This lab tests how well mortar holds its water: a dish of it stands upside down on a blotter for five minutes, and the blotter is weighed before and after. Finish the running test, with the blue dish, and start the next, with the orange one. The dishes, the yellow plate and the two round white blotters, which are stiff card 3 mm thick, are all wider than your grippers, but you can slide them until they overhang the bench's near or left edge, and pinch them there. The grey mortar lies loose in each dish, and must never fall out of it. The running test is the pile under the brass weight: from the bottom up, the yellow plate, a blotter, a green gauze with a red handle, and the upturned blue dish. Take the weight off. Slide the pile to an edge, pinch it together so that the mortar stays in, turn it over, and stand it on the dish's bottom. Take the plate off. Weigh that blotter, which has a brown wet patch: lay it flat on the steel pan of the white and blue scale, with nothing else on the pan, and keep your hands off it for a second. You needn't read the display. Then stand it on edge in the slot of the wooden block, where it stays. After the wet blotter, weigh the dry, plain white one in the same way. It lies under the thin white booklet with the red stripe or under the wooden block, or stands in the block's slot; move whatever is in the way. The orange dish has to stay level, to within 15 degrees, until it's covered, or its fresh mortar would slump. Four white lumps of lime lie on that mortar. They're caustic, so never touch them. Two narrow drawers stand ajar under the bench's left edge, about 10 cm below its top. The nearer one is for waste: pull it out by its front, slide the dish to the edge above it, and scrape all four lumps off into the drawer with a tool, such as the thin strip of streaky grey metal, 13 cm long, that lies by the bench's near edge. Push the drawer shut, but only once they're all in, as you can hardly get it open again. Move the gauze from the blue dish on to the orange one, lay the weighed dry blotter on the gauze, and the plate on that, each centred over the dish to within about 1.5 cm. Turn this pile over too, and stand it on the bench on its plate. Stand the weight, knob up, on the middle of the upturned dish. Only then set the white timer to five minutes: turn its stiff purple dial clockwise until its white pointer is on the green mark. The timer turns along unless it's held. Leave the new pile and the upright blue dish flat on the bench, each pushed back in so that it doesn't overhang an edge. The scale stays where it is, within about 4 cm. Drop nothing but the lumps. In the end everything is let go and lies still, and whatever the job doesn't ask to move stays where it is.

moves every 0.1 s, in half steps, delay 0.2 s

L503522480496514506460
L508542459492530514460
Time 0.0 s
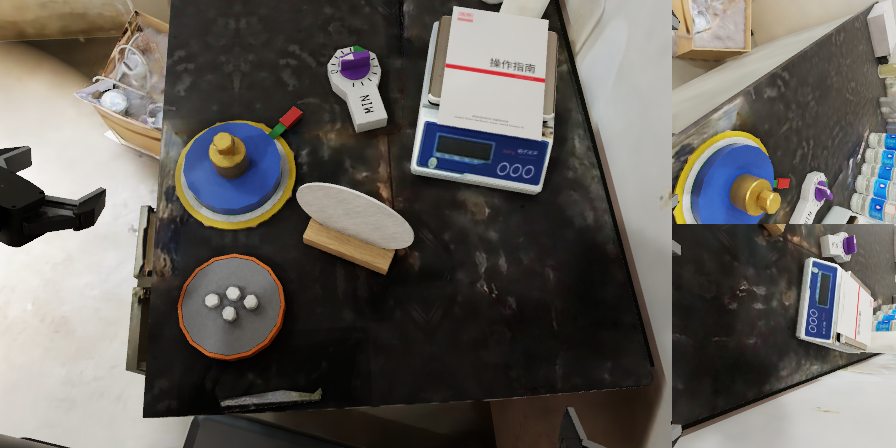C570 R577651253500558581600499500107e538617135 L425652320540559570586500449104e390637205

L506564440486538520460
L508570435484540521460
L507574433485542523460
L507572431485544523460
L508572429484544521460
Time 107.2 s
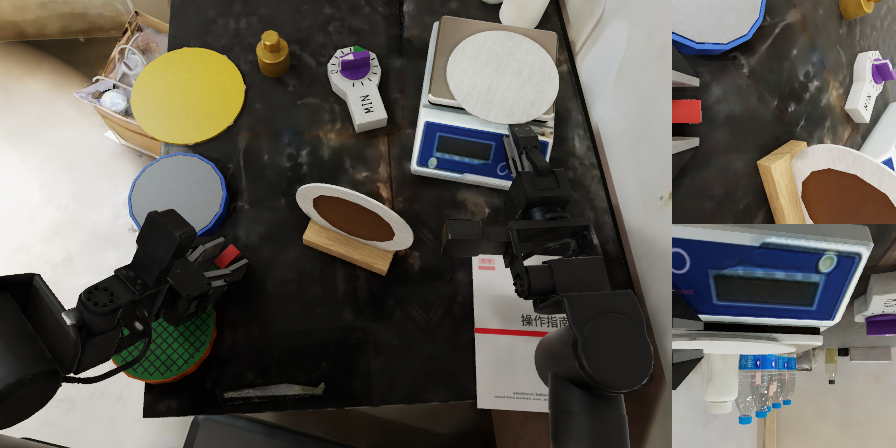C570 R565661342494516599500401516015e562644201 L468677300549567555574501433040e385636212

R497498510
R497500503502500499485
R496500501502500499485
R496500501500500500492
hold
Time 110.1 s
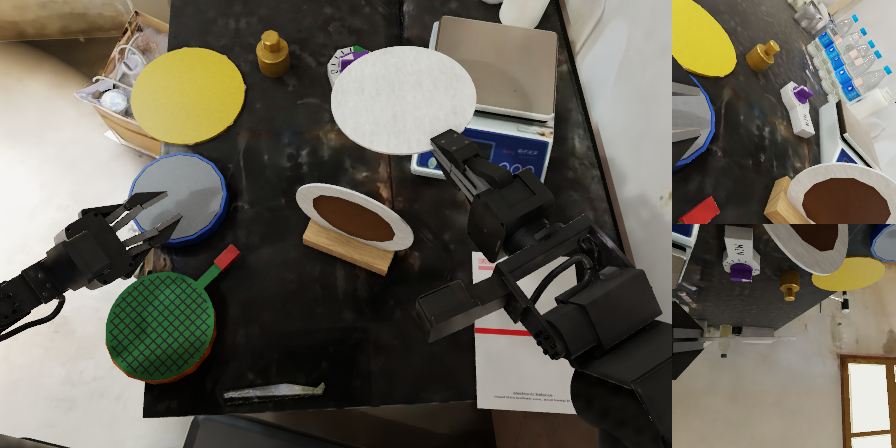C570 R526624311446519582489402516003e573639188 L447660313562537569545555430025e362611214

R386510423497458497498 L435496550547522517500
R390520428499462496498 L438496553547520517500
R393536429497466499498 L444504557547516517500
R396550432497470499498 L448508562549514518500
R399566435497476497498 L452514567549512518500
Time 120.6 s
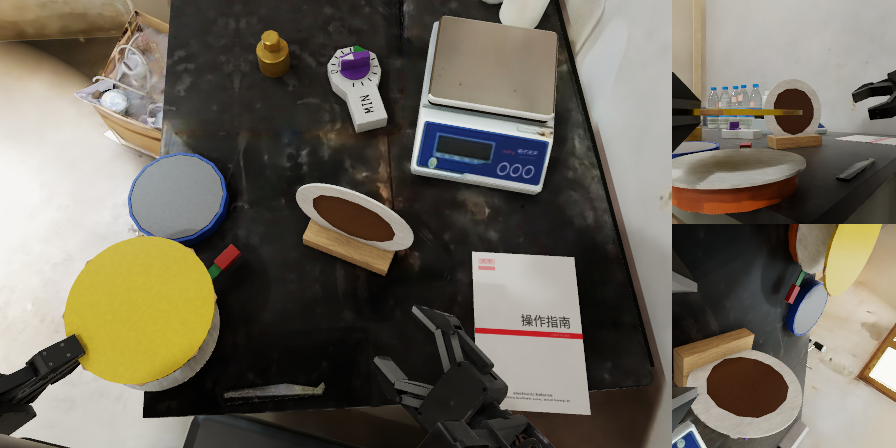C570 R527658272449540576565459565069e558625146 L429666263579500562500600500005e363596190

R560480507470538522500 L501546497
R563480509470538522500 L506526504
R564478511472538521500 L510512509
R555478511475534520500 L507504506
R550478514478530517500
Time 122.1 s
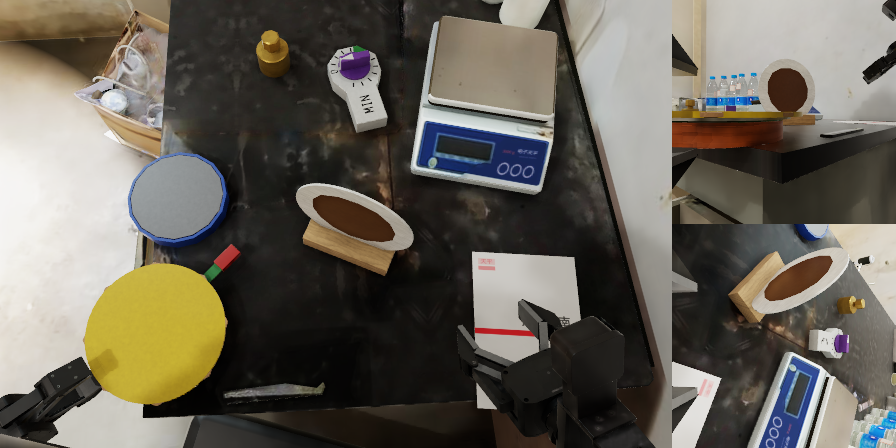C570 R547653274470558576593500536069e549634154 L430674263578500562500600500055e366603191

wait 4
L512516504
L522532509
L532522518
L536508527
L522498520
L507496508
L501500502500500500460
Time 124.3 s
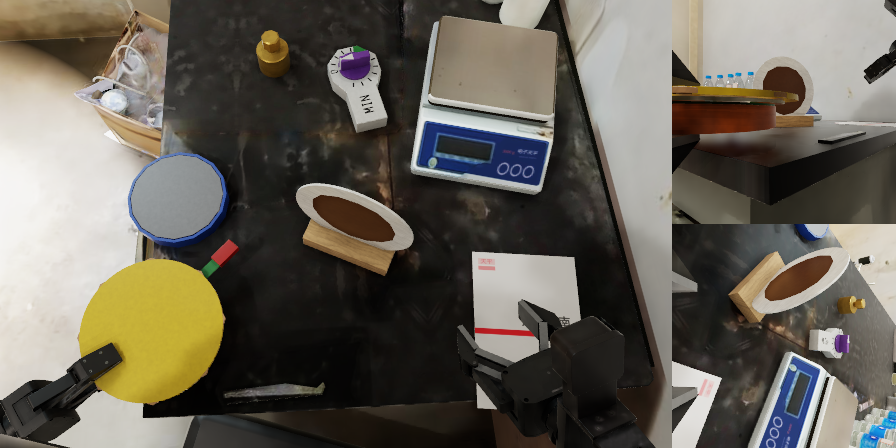C570 R547653274470558576593500536069e549634154 L437673266579500562500600500032e368606189

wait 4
Le518510479
Le538520458
hold
L496498508
hold
hold
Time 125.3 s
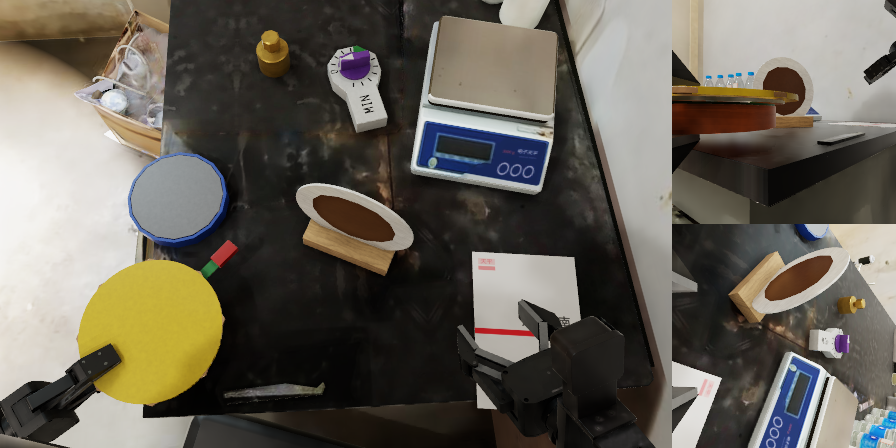C570 R547653274470558576593500536069e549634154 L436673266578500562500600500032e371606185

hold
L513460501
L526418501
L532394499
L529394498
L516436498476500481490
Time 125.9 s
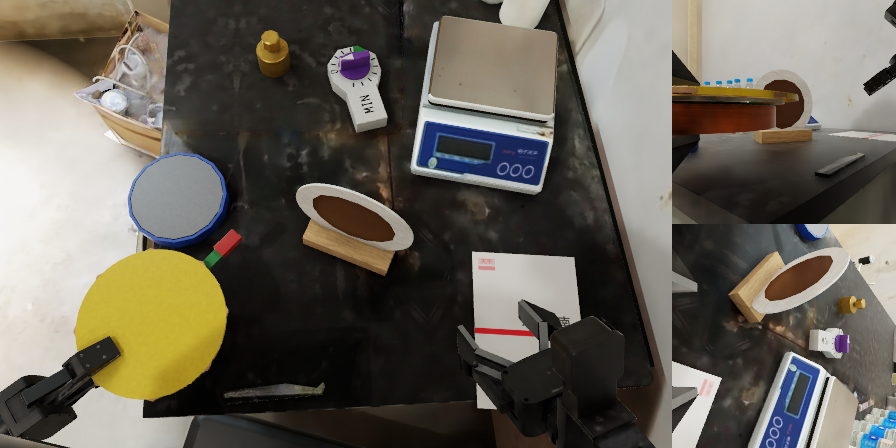C570 R547653274470558576593500536069e549634154 L441660267578500562500600500032e370601184

L503480497453500464490
L499504496444502459490
L500506494444502457490
L502506493444502457490
L502504495445502456490
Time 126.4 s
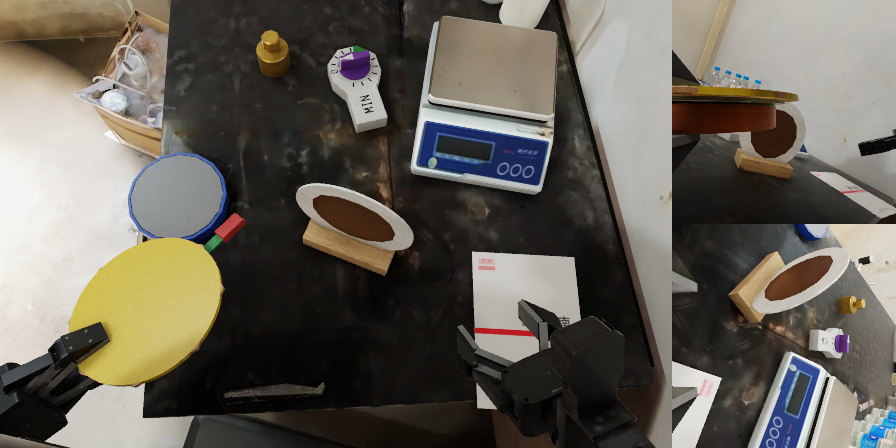C570 R547653274470558576593500536069e549634154 L442651267578500563532585460032e363594190

L502504495445502456490
L504506494444504457490
L504504494444504457490
L504504494444504457490
L504504492444502457490
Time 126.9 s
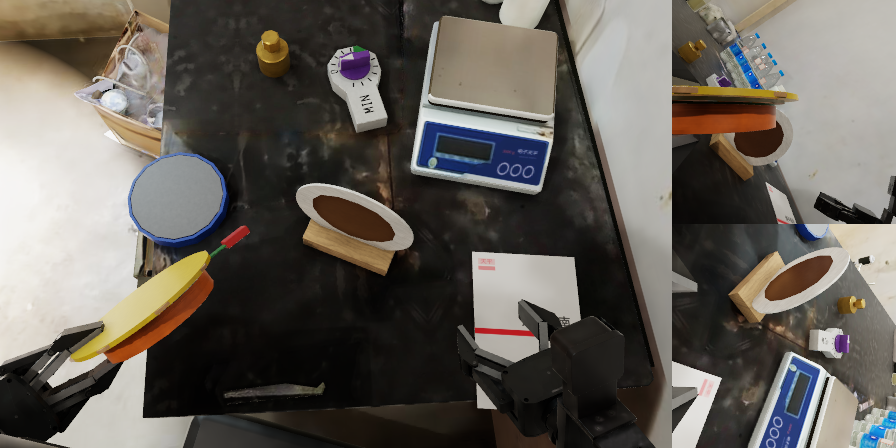C570 R547653274470558576593500536069e549634154 L442652268578500563557543429032e358595204

L505504492445502456490
L505502490445504456490
L504502492445504456490
L504502492445502456490
L505498492445502454490
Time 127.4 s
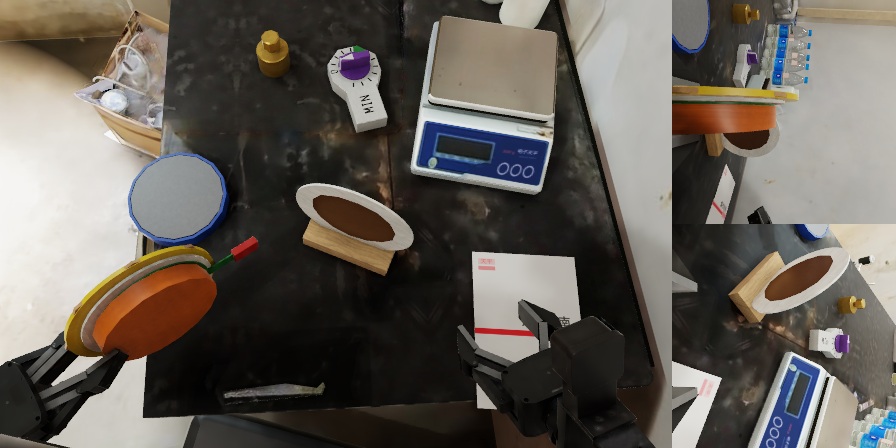C570 R547653274470558576593500536069e549634154 L442652268578501562561479424032e355596219

L507494491445502454490
L506494493445502456490
L504494494445502454490
L506494493445502454490
L506492493445502456490
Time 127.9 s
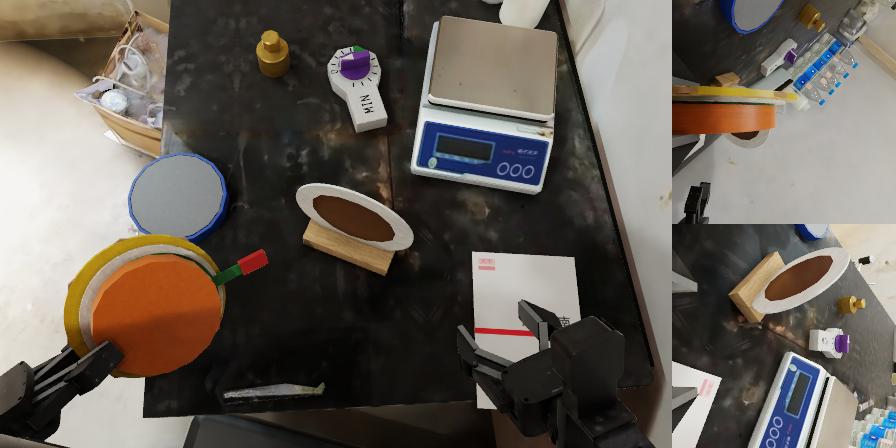C570 R547653274470558576593500536069e549634154 L442653268578501562541424450032e354594228

L507492495447502456490
L506494493445502454490
L506492498447502454490
L497520503471510474490
L488550509493518494490
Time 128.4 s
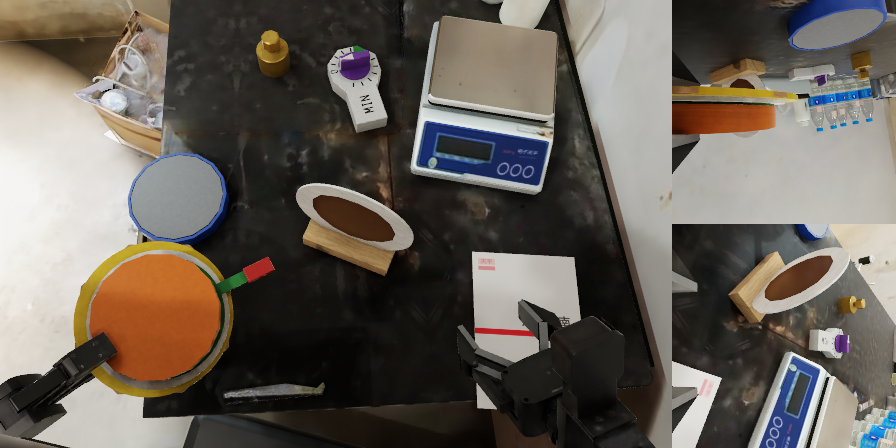C570 R547653274470558576593500536069e549634154 L442654267580501561501400499032e354588239

L481560513503518501490
L484556514504518500490
L484552514504516500490
L484546514503512501490
L489534510502508499490
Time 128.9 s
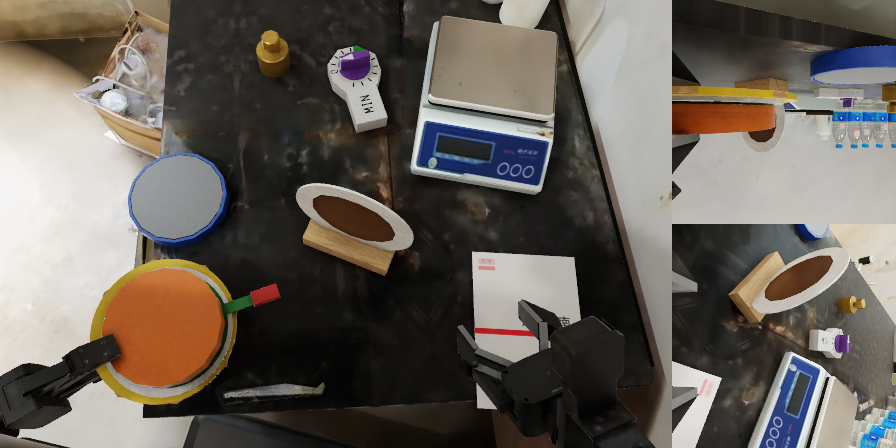C570 R547653274470558576593500536069e549634154 L439667268588501548500400501032e354590238

L494526507
L498522505
L499520503
L501510502
L501508502
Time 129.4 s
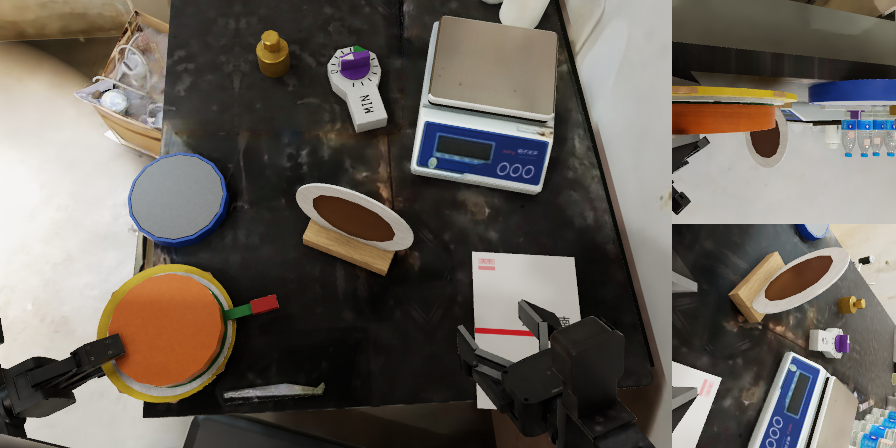C570 R547653274470558576593500536069e549634154 L438675269589500545500400500032e355596232

L500510500
L500512500
L499512498
L499512498
L500510500
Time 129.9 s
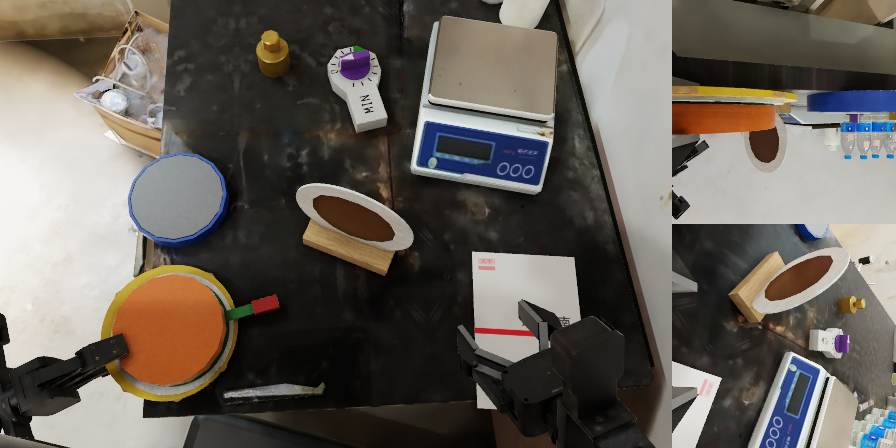C570 R547653274470558576593500536069e549634154 L438677270589500545500400500032e356599230

L500504500
hold
L499502498500502500519
L499502498500502500519
L499500498500500500517
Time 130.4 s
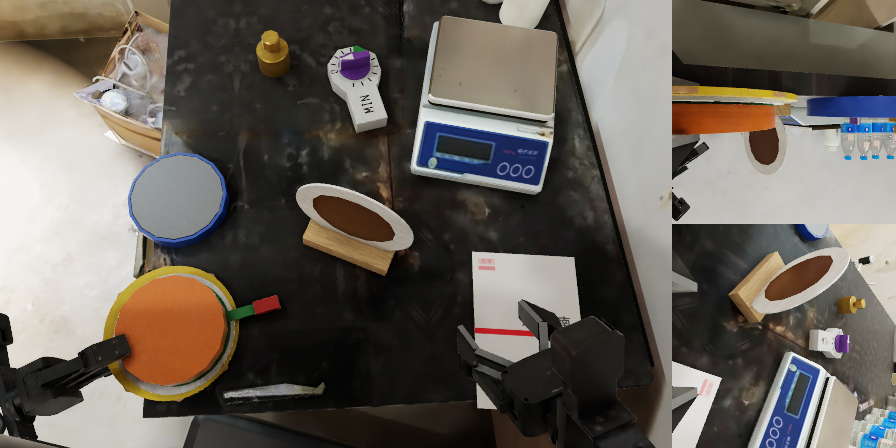C570 R547653274470558576593500536069e549634154 L438678270589500545500400500033e356601229

L499502496500500500506
hold
L499502496
hold
hold
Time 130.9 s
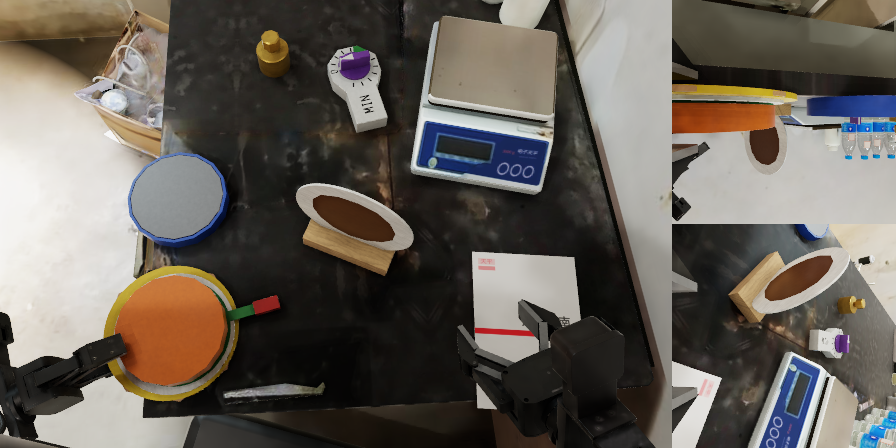C570 R547653274470558576593500536069e549634154 L437678269589499545499400500050e356599229

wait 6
L468500482
L436500466
L430506466
L440504471
L462492484
L480484492
L495486498526500514500
